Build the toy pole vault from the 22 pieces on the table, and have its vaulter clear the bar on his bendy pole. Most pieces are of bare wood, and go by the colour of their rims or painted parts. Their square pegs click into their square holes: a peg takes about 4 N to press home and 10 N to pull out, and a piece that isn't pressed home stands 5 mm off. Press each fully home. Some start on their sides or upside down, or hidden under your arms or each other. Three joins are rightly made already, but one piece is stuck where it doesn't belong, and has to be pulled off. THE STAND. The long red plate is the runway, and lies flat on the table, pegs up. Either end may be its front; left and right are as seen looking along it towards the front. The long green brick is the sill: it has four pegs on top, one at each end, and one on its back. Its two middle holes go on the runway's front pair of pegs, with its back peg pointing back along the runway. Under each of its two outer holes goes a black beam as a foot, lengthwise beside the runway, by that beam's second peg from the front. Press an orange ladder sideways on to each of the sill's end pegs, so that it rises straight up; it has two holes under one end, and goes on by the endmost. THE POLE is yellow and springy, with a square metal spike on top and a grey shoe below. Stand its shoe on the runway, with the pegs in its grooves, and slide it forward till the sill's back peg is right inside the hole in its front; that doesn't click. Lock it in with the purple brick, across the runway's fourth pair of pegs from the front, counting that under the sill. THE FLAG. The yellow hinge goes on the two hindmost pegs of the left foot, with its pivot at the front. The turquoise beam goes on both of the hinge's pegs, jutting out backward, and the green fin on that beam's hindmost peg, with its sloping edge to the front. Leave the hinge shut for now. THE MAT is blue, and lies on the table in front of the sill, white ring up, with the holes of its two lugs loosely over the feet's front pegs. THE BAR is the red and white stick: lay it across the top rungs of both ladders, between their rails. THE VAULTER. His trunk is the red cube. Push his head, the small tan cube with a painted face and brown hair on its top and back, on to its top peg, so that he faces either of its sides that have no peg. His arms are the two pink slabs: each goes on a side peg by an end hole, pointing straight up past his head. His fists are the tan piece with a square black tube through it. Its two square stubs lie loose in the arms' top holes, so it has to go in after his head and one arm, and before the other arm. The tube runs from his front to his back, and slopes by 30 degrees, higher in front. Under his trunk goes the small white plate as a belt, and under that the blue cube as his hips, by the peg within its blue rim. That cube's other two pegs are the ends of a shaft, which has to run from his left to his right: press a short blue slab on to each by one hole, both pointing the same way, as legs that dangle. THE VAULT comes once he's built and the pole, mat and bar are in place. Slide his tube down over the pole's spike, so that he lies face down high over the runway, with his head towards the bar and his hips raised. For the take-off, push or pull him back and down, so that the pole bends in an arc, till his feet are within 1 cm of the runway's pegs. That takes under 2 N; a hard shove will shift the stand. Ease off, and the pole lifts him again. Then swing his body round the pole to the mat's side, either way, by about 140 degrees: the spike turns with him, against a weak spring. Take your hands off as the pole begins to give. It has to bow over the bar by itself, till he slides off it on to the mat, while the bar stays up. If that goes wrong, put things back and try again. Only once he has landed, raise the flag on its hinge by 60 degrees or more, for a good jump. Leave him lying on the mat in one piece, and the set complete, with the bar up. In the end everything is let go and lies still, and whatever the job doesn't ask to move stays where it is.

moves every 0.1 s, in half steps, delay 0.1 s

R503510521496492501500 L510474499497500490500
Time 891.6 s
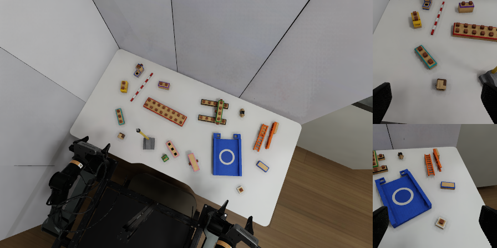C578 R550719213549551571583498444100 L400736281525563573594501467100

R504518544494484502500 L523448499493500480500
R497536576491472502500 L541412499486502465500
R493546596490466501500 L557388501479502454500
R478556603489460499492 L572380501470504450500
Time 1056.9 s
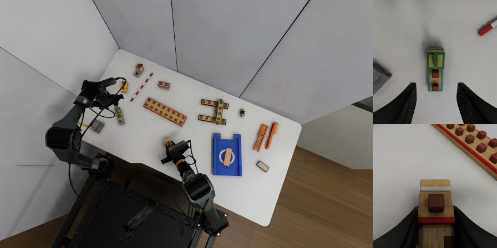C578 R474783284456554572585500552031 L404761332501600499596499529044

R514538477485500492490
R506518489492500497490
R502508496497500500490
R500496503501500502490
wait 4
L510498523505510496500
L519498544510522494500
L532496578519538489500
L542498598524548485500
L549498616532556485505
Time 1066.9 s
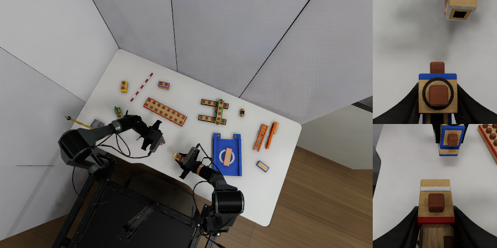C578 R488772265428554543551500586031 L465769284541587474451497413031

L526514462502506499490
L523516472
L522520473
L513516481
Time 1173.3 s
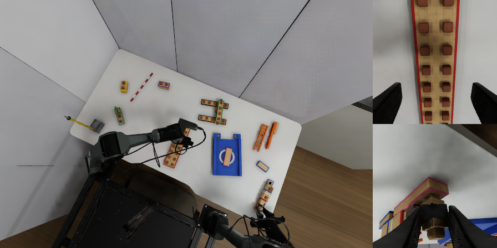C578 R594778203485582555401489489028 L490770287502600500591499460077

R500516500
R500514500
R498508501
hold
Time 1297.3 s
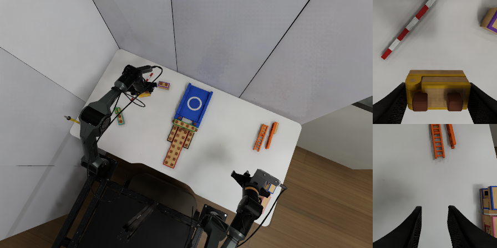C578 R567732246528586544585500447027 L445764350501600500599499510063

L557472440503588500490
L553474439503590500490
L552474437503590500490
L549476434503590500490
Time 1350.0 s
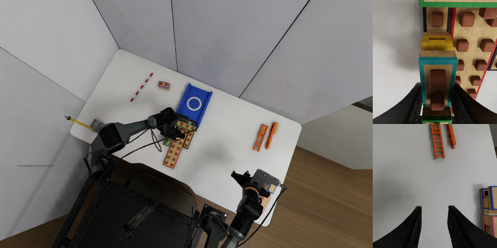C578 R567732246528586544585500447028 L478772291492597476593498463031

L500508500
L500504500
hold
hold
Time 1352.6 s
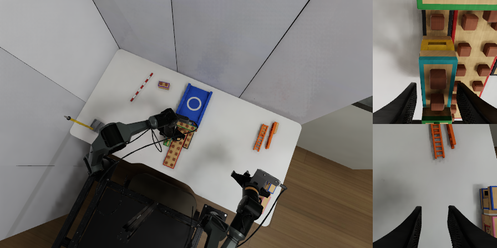C578 R567732246528586544585500447028 L478775291492597476593498463044

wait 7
L501480504
L503458510
L499428527510512494500
L494406545519524486500
L452406549526548488500
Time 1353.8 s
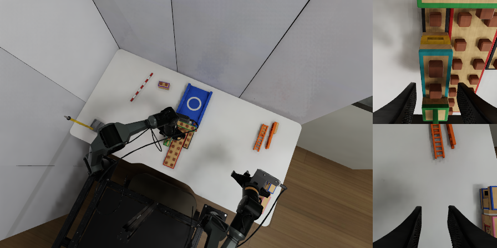C578 R567732246528586544585500447028 L478769291493597478592498461045

L414416545529568496500
L380438532526578509500
L365454524523580520500
L358466519519578526500
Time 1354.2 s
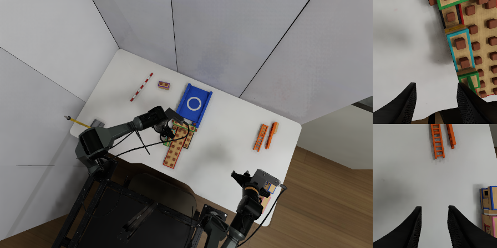C578 R567732246528586544585500447028 L465757297491599494573502431045

L357472518516578528500
L354480515512576532500
L356484513509574535500
L357488512506572537494
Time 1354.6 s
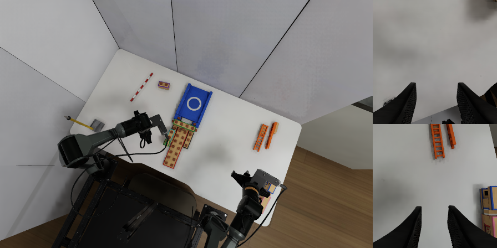C578 R567732246528586544585500447028 L442753298478597509535517408045

L357490512504570539494
L356494510501566541495
L357498509499562545500
L359502508496558548500
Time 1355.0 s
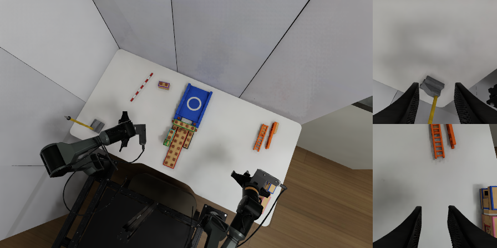C578 R567732246528586544585500447028 L418752299464591521494520402038

L359504508494554548500
L359506505492546549500
L364508504489538549500
L380512505491524542500
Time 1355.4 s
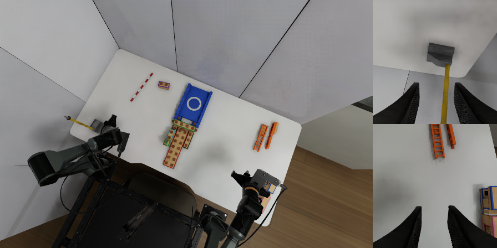C578 R567732246528586544585500447028 L394753299448580529463510408038

L397514507493512535500
L438510508497506521500
L470502508499504511500
L490498506500504506500
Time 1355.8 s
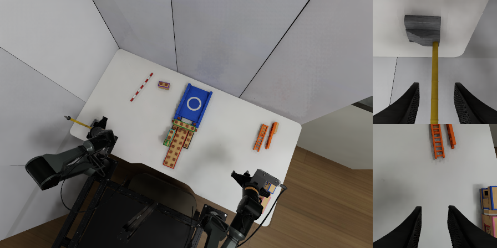C578 R567732246528586544585500447028 L379755299437572530457501410038

L493498504
L494498502
L494498502
L494498502
L494498502
L494498502
L494498502
L494500502
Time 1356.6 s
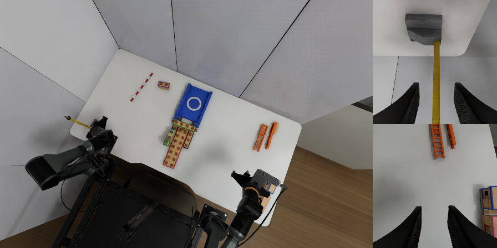C578 R567732246528586544585500447028 L379755300437571531456501410038

L494500500
hold
hold
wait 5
L500500500500500500526
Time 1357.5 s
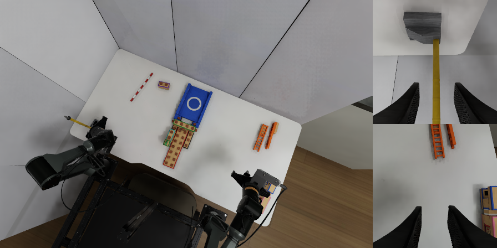C578 R567732246528586544585500447028 L378755300437571531455499411038

L500500500500500500526
L500500500500500500513
hold
hold
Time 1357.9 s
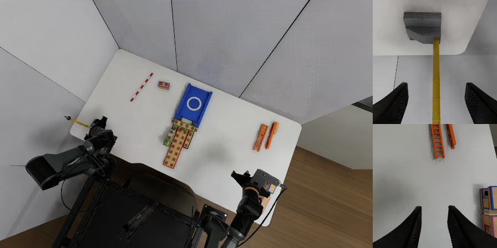C578 R567732246528586544585500447028 L378755300437571531455499411063

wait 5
L497506508500500500482
L493510517500500500482
L483522520499500498483
L474532522499502498491
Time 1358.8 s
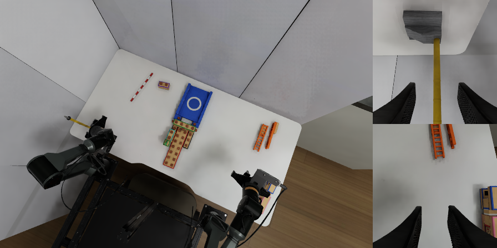C578 R567732246528586544585500447028 L377756301436570531456499410044

L467540520
L466538519
L478526514
L484522512
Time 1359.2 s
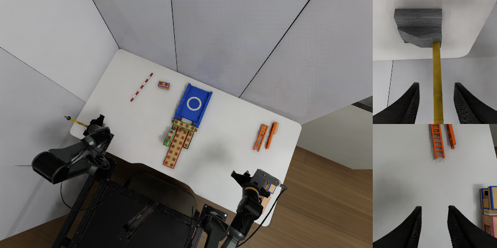C578 R567732246528586544585500447028 L371762304436571530455497411038

L484520509
L482520507
L490514506
L492512507
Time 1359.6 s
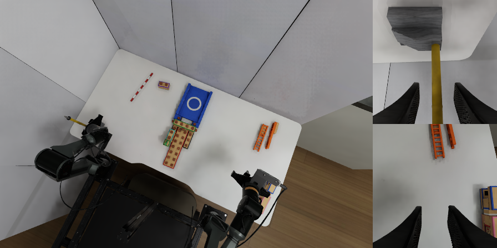C578 R567732246528586544585500447028 L368765305436571530454497411038

L491512505
L491512505
L493510504
L494510505
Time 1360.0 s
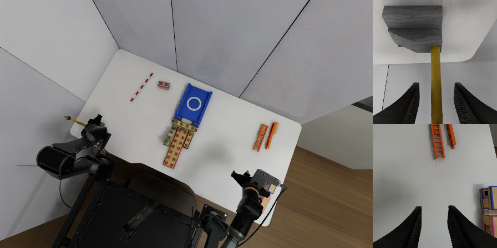C578 R567732246528586544585500447028 L366767306436571531454497411038

L491512505
L495508504
L498504504
L501502502502500496462
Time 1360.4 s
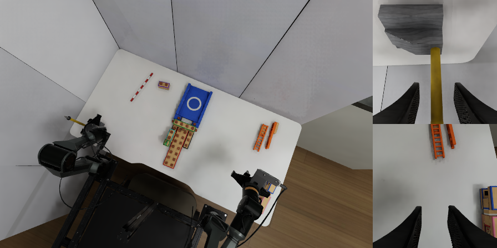C578 R567732246528586544585500447028 L365768306437571531454497411038

L501502502502500496462
L503502500500500497478
L503500500502500499490
L503500500502500499490
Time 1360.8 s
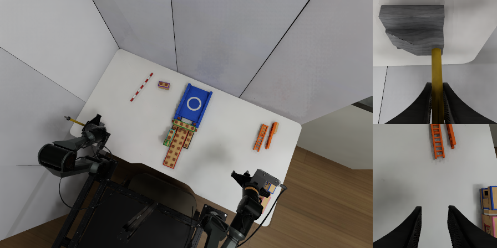C578 R567732246528586544585500447028 L365768306437571531454498411010

L503500500502498499490
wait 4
L500486500
L500472500500500500490
L503450503503496497490
L506432510510490494490
L529430515523470480490
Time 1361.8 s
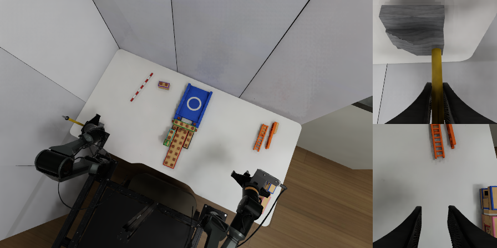C578 R567732246528586544585500447028 L365765306438572530455498411010

L548438516532454467490
L568452518537444455490
L580462516538438446490
L591468514535436443490
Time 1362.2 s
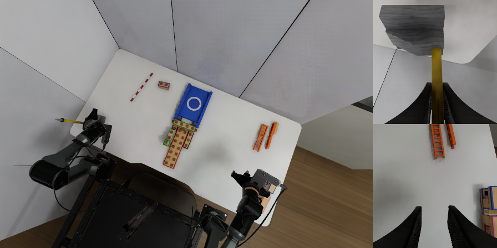C578 R567732246528586544585500447028 L373757308444579527479518404010

L601472513533434440490
L610474511529432438490
L616476509523432438490
L623476505517432437490
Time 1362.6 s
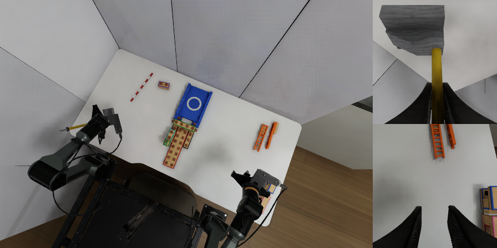C578 R567732246528586544585500447028 L390754309463590524523534409010

L627478504510430438490
L633478499503430439490
L639478496499428440490
L643474491492428441490
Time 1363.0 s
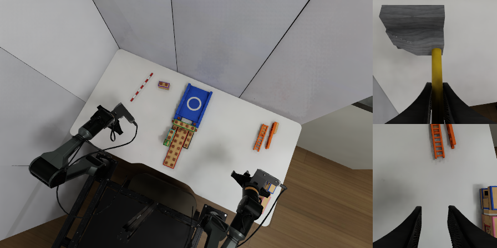C578 R567732246528586544585500447028 L411752308486597518565523428010

L644472490487428442490
L646470485481428445490
L647468481477428446490
L648466478470428450490
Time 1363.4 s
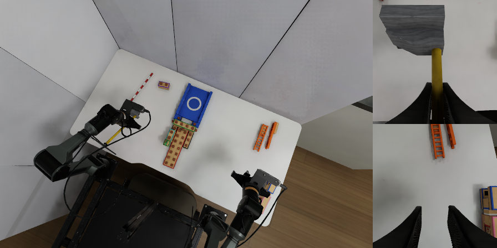C578 R567732246528586544585500447028 L434749305509599508591495459010

L649464480467428452490
L648464478464428455490
L645464478459428459490
L642466478455428463490
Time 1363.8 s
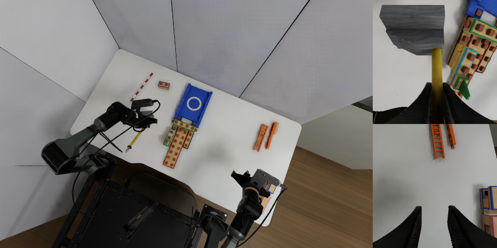C578 R567732246528586544585500447028 L457746301530595495595470502010

L639466478452430465490
L635470479447430469490
L631474480445432473490
L623482484444432477490
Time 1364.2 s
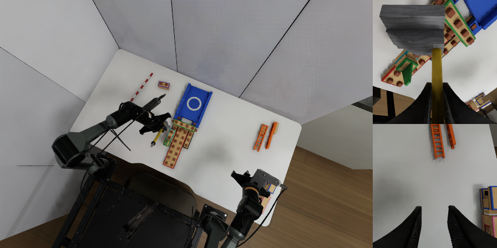C578 R567732246528586544585500447028 L478744297548587484580464548010

L619488485441434480490
L610500493442434484490
L599512499443436489490
L570522511457450492490
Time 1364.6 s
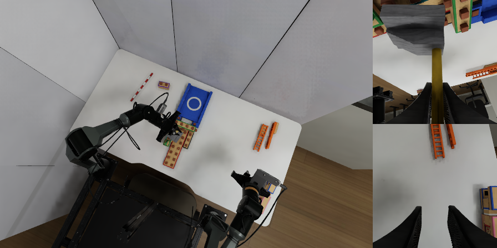C578 R567732246528586544585500447028 L495746294560577476554483582010

L545528519471464494490
L522522523488480495490
L508518525496490495490
L497518524502496496490
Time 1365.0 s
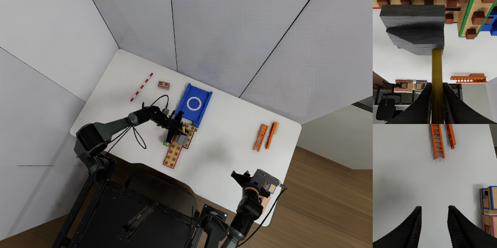C578 R567732246528586544585500447028 L501753295565572475538498593010

L494518524
L496510517
L500500513
L503492510
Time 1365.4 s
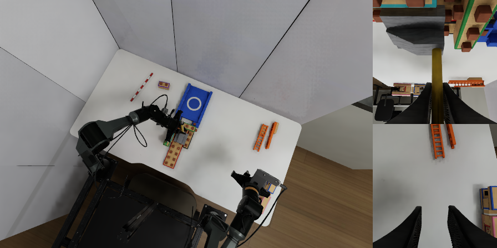C578 R567732246528586544585500447028 L499757298565572476537498593010

L503490510
L503490510
L505490509
L505490509
L505490509
L505490509
L505490509
L504490507
L502492506
